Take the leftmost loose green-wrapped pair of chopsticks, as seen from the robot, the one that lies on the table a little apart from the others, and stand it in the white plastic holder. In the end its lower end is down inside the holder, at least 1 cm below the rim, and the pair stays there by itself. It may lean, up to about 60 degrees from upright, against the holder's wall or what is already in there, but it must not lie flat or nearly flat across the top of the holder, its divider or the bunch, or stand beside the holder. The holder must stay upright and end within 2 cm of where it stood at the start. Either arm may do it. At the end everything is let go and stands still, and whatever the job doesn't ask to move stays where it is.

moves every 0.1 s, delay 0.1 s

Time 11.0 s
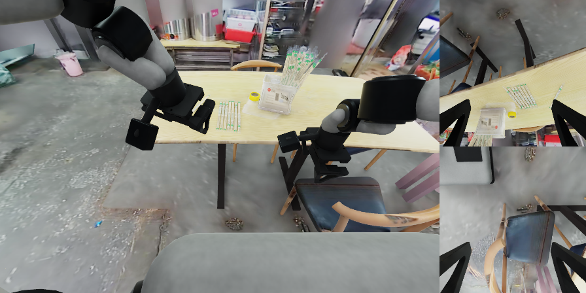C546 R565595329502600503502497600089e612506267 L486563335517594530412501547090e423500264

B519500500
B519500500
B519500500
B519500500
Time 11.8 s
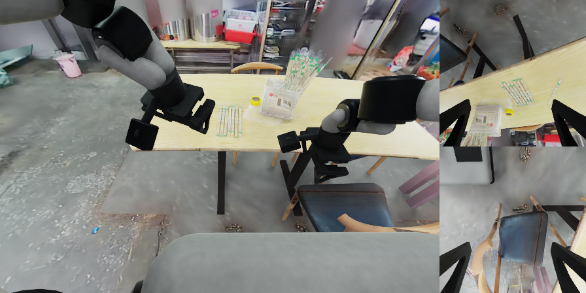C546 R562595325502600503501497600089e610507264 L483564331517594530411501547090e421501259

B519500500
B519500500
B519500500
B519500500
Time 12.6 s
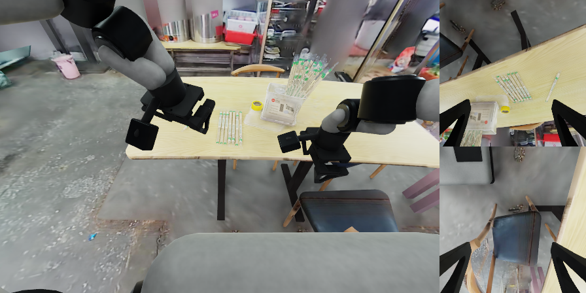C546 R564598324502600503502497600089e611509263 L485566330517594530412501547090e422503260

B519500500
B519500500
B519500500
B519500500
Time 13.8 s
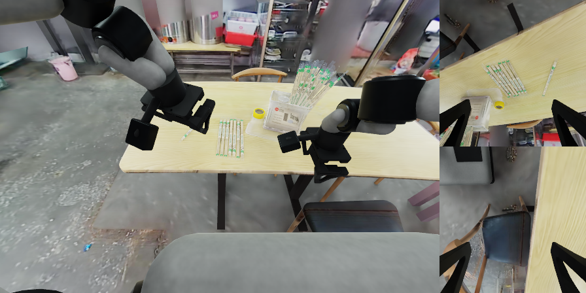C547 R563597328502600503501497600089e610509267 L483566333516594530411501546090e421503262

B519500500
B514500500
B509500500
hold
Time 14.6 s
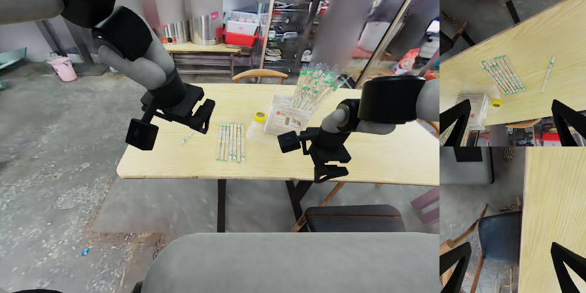C546 R563597322502600503504497600089e609508259 L484565329517594530413501549090e420503260

L493518527500500500460
L491529539499500500461
L492533543498501499481
L492536545
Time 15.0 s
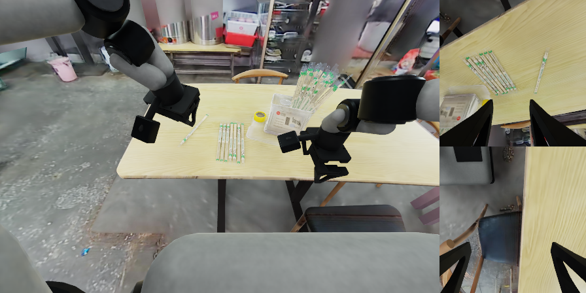C546 R563597322502600503504497600089e609508259 L481572342516594531412499548038e420508268

L492537544
L493539542498500500500
L494540543
L495543539
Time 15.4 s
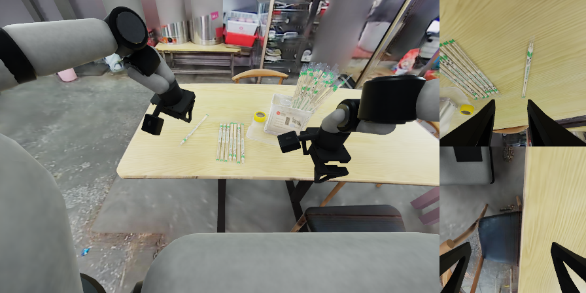C546 R563597322502600503504497600089e609508259 L476585361516594531412499547035e423521283

L497546537
L500542523498500498500
L503535511
L505517504
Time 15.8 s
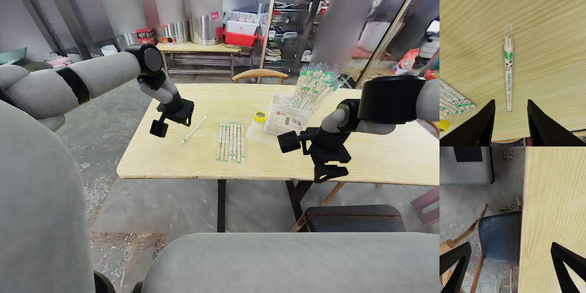C546 R563597322502600503504497600089e609508259 L473601374516594530412500547035e429534293

L502505503
L502499501
L501498501
L501498501
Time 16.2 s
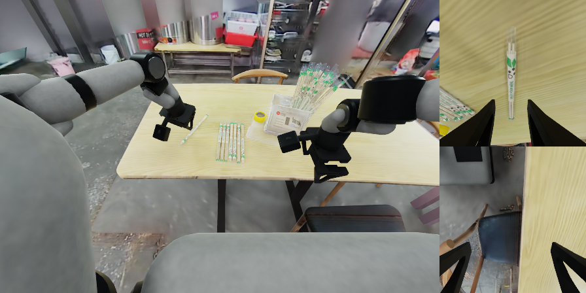C546 R563597322502600503504497600089e609508259 L473605375517594529412501547035e430537293

L501498501
L501499501
L502499501
L501498501
L501498501
L501498501
L502499501
L502499501
L500507499
L500515498
L500522496500501500500
L500524495
L501520496
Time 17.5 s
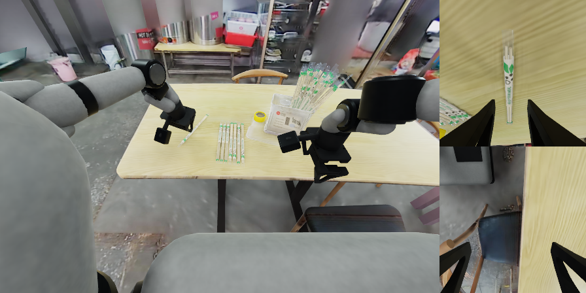C546 R563597322502600503504497600089e609508259 L473609375517594531412500547035e430538293

L502516497
L502511498
L502509498
L502506498500501500465
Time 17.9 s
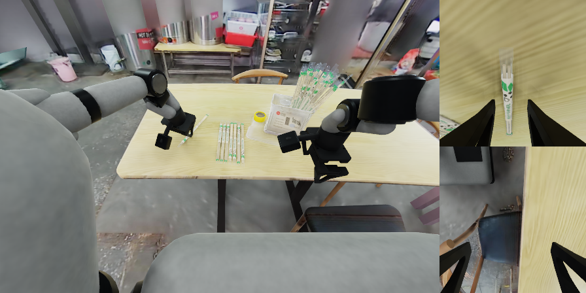C546 R563597322502600503504497600089e609508259 L473613375517594531412500547035e430541293

L502504498500501500465
L502503497499501500479
L502503497499501500492
L502503497499501500492
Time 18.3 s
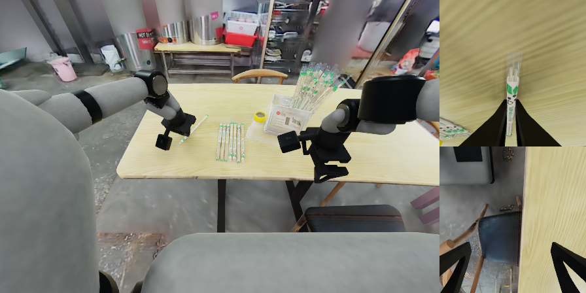C546 R563597322502600503504497600089e609508259 L473614375517594531412500547009e430541293

L502503498500501500492
L502494498
L501486497
L501472498
L501462499
L501473501
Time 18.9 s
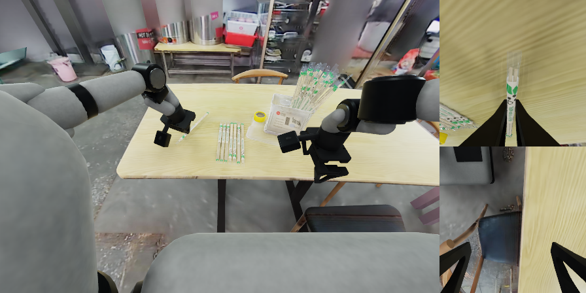C546 R563597322502600503504497600089e609508259 L473608374518594530412501548009e429538293

L500489501
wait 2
L501500498
L501500498
hold
L502491499495495497492
L503483499492490493492
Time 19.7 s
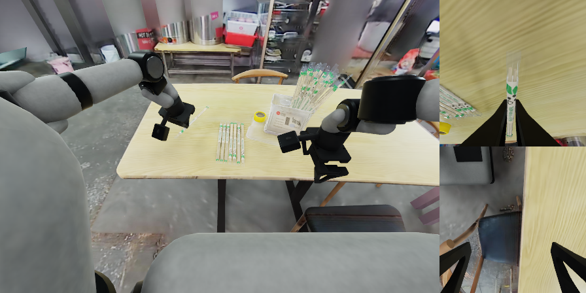C546 R563597322502600503504497600089e609508259 L473603374517594529412502547009e430534293

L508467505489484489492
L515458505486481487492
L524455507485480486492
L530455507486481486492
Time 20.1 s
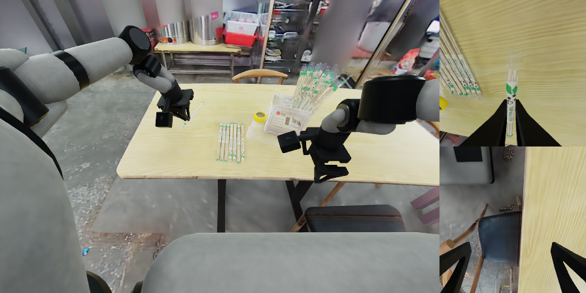C546 R563597322502600503504497600089e609508259 L477592374528595516405524522005e435528296

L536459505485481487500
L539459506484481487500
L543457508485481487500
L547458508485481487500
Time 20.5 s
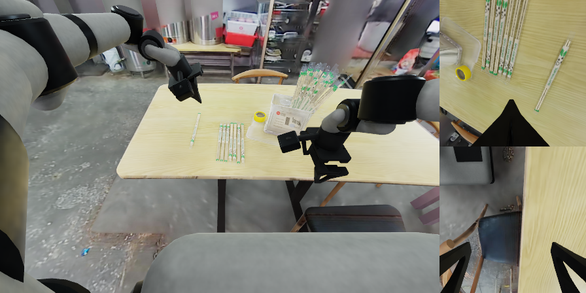C546 R563597322502600503504497600089e609508259 L490577375544590503411544486000e448517300

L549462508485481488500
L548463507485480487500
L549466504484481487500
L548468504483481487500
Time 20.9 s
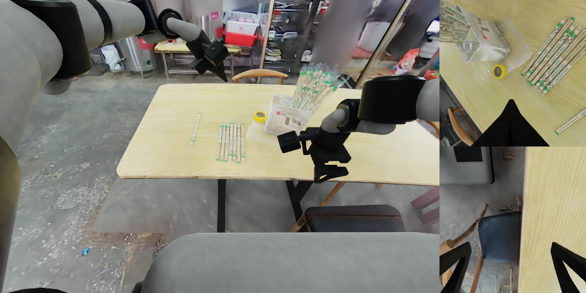C546 R563597322502600503504497600089e609508259 L510561378561579498430553452000e455512300

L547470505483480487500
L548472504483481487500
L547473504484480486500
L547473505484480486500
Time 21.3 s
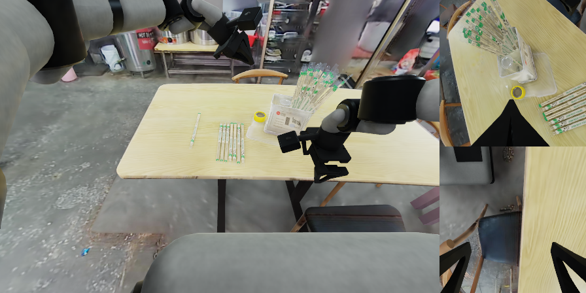C546 R563597322502600503504497600089e609508259 L529550380575566499458547423000e456509299

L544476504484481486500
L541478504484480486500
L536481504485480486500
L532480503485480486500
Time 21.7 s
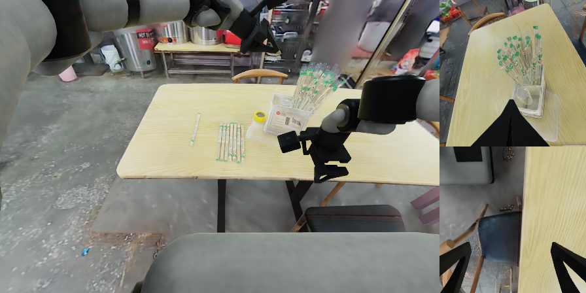C546 R563597322502600503504497600089e609508259 L544542381585551508491531405000e458507299

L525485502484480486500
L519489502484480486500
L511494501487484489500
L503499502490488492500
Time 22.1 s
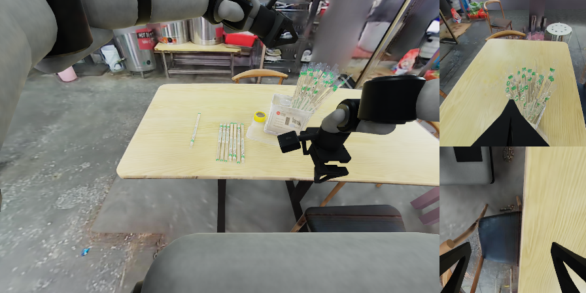C546 R563597322502600503504497600089e609508259 L555536381590538522521508402000e459506299

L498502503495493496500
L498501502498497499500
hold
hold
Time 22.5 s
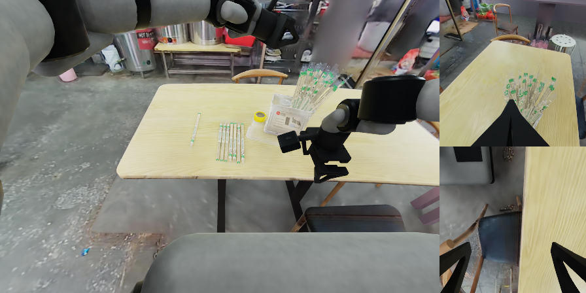C546 R563597322502600503504497600089e609508259 L555537382590535527528500404000e457507299

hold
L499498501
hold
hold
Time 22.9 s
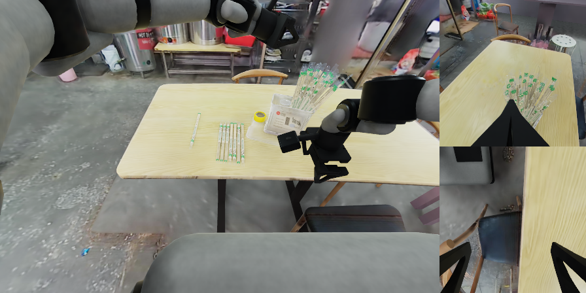C546 R563597322502600503504497600089e609508259 L555536382590535527529500404000e457507299

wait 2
L486507497503504504536
L471514495506508507536
L450523494510513512529
L438533492512516516509
L436537491513518518500
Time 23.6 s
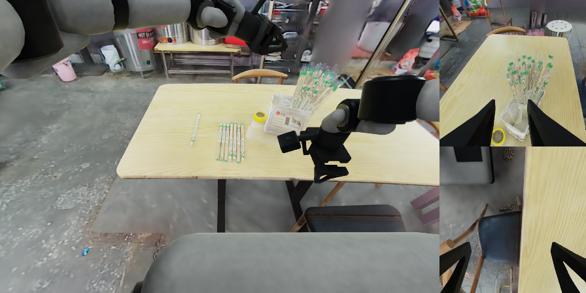C546 R563597322502600503504497600089e609508259 L542541380589542520516513402036e451507296

L437538491513519519500
L440540492513519519500
L442540492513519519500
L446541492513519519500
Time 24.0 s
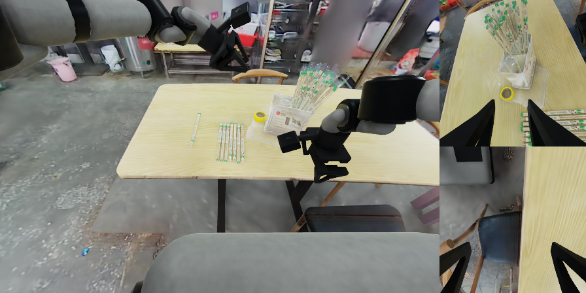C546 R563597322502600503504497600089e609508259 L520553377580560508484534407036e444508293

L450541492513519520500
L455541493513519520500
L458540493513519520500
L462540493513519520500
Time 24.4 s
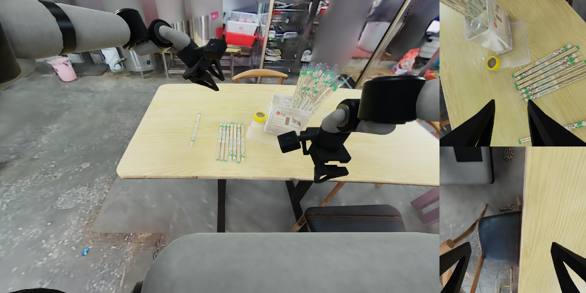C546 R563597322502600503504497600089e609508259 L501567376564577504451545425036e441511293

L466538494513519519500
L472537495513520519500
L475537495513520519500
L479535495513520519500e499505501
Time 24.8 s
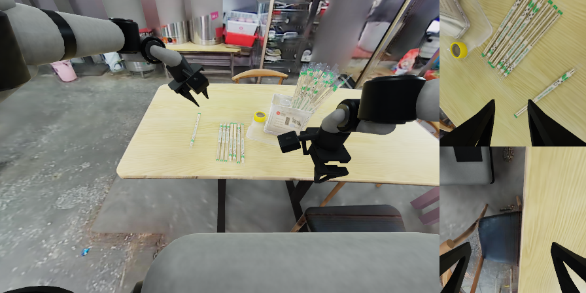C546 R563597322502600503504497600089e609508259 L488580375543590508423541452036e442513294

L481534495513520519500e496504499
L487533494513520518500
L487529497513520518500
L488529497513520519500
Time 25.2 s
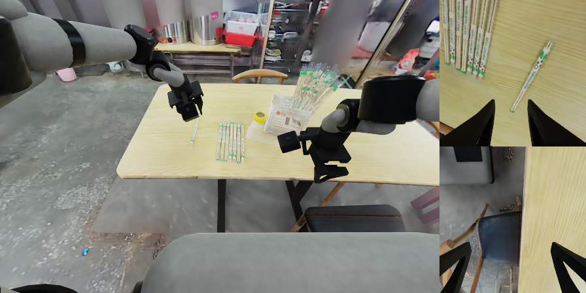C546 R563597322502600503504497600089e609508259 L482593374523596518405526483036e441514294

L491527499514519519500
L495521498511515515500
L496514499508511511500
L496505501505505506500
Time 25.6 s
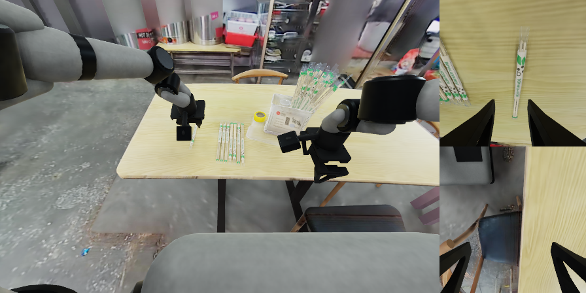C546 R563597322502600503504497600089e609508259 L480603373508595532401505509036e441515293

L497502499501502503500
L496500500
L496500500
L496500500
L495501500
L495500500
L495501500
L495500500
L496500500
L496501500
L496501500
L495500500
L494509500
L494517500500499501500
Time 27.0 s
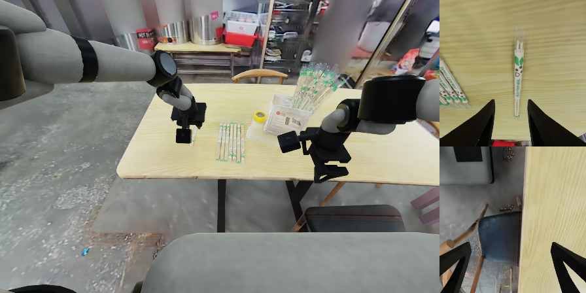C546 R563597322502600503504497600089e609508259 L480603373506594534401502512036e440515293

L492524500
L492529497499499502500
L493524498
L496519498
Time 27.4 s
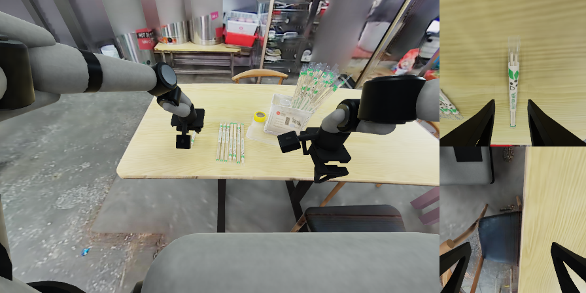C546 R563597322502600503504497600089e609508259 L479610374506594535401502510036e440518294

L496513499
L496511498
L496508498499501502465
L496506499500501502465
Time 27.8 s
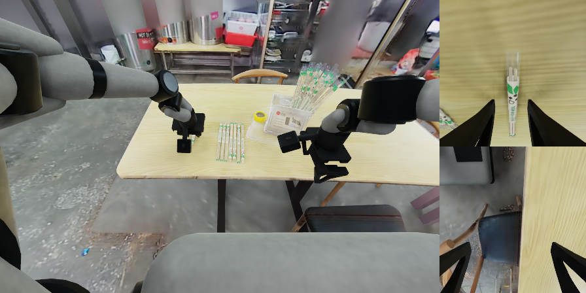C546 R563597322502600503504497600089e609508259 L479614374505594535401502510029e440520295

L496504499500500502478
L496504498499500502492
L496504498499500502492
L497504498499501501492
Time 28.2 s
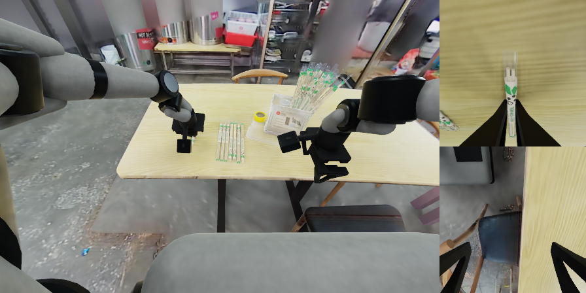C546 R563597322502600503504497600089e609508259 L479614374505594535401502510009e441520295

L496495498
L497487498
L497473499
L497464499
L496476500
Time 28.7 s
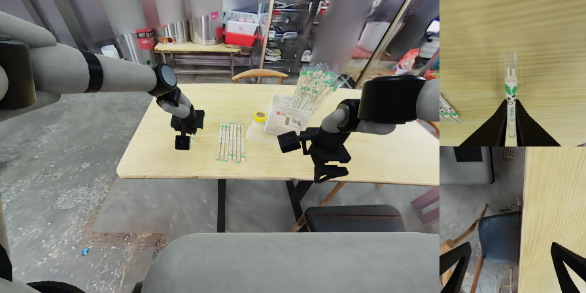C546 R563597322502600503504497600089e609508259 L479608373506594533401502511009e440517294

L496489502
L496501499
L496502498
L496502498
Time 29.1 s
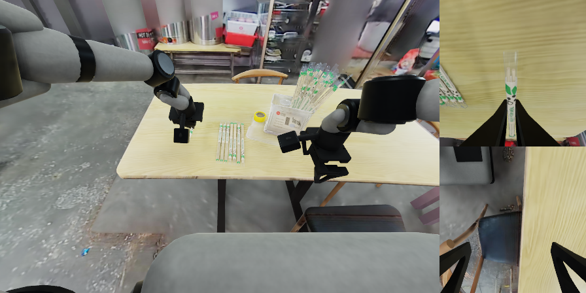C546 R563597322502600503504497600089e609508259 L479603374506594534401502511009e440514293

L496502498
L496502498
L496502498
L497502499
L498501499
hold
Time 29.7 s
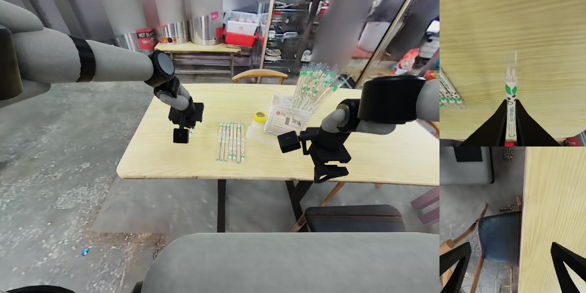C546 R563597322502600503504497600089e609508259 L478603374505594534401501511009e440514293

L500492500497496497492
L501484499494492493492
L505471504492487489492
L509463506491484487492
L516460506490484486492
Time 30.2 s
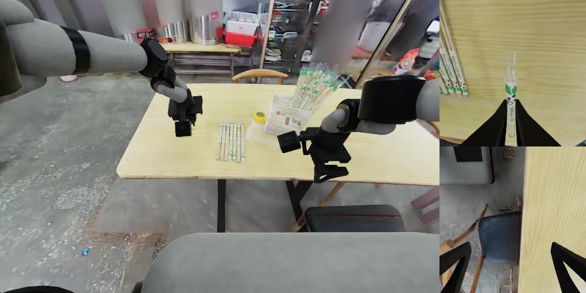C546 R563597322502600503504497600089e609508259 L480597372512596524401513497009e441513293

L523462505489485486492
L528463506489485485492
L531463506489484485492
L534464506489484486492
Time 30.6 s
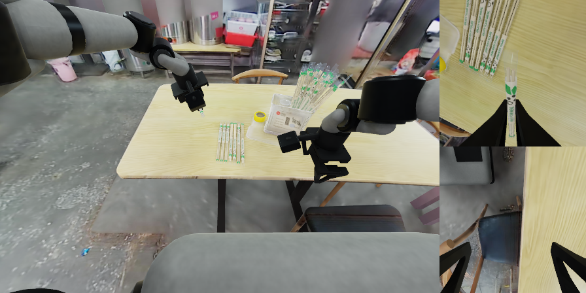C546 R563597322502600503504497600089e609508259 L489583373528595512409530471009e443511294

L537464508490484486492
L540463509490484486492
L541465508489484486492
L543466507489485485492
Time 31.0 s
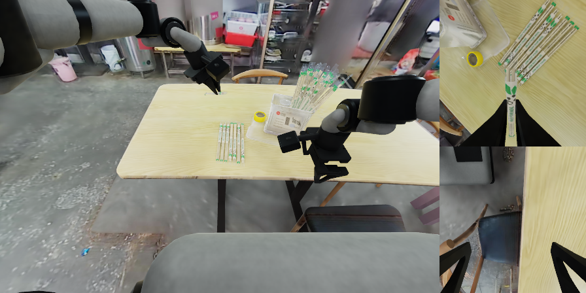C546 R563597322502600503504497600089e609508259 L503569375545589505427540445009e446510295

L544467507489485485492
L545469505489485486492
L547469505489485486492e508500505
L547470505489485485492e507501506
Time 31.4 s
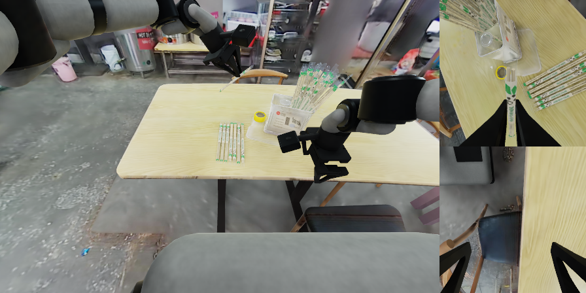C546 R563597322502600503504497600089e609508259 L520557378561579503451542424009e450508296

L545473505489485484492
L541481505488484485492
L540481505488484485492
L538478505489485484492
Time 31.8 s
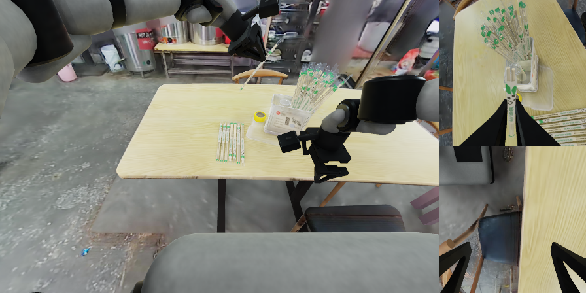C546 R563597322502600503504497600089e609508259 L536547380575565507478535409009e453508298

L535480505489485485492
L530486505488484485492
L527490503488484485492
L520493502488484485492
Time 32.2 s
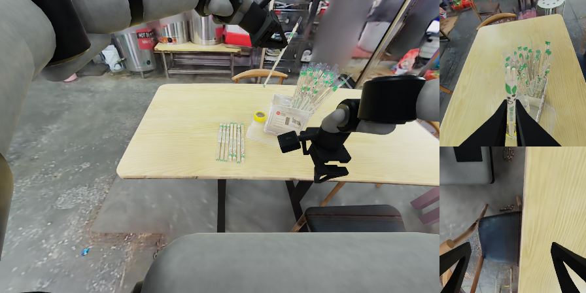C546 R563597322502600503504497600089e609508259 L549539382586550515505521402009e456509300

L515494503488484485492
L508497502490487488492
L502500502493490492492
L498501503496494496492
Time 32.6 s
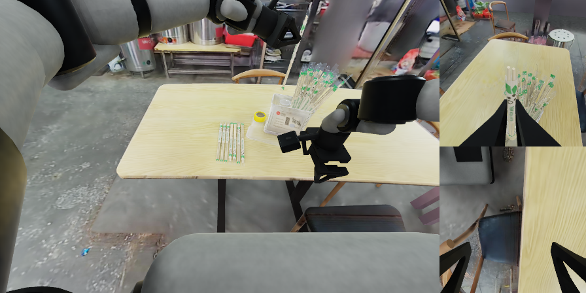C546 R563597322502600503504497600089e609508259 L555536382590536525526503403009e455512301

L498501503499497499492e496506502
L498500502e498505502
L499502501
L498503502
